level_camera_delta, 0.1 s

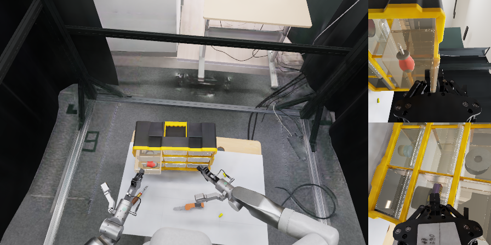R 101 1154 381, -63 40 66, -28 -92 29, 0. L -166 1056 329, 37 0 93, 0 -100 0, 12. Camera 1346, 2 87 49, 100 -2 0

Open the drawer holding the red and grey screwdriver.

R500500500500500500500 L499499494500500500488
